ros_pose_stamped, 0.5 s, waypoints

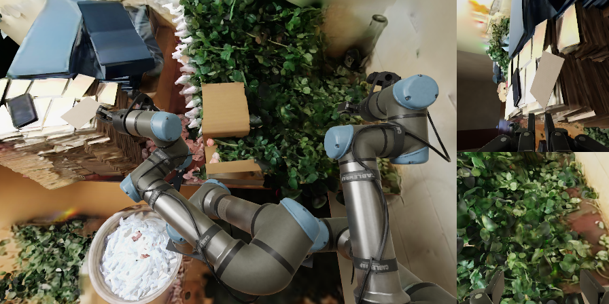R 360 -349 437, 48 -7 -87, -19 -98 -2, 87. L 280 493 454, 34 86 -39, 6 -43 -90, 14. Camera -169 49 1098, 48 3 -88, 7 -100 0
right_pose: {position: {x: 0.3597, y: -0.3490, z: 0.4369}, orientation: {x: 0.963, y: -0.093, z: 0.252, w: 0.014}}
right_gripper: {position: 0.0874}
left_pose: {position: {x: 0.2803, y: 0.4934, z: 0.4535}, orientation: {x: -0.831, y: 0.067, z: -0.160, w: 0.529}}
left_gripper: {position: 0.0143}

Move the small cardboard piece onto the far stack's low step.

right_gripper: {position: 0.0875}
left_pose: {position: {x: 0.3405, y: 0.5518, z: 0.4756}, orientation: {x: -0.758, y: 0.094, z: -0.096, w: 0.638}}
left_gripper: {position: 0.0140}
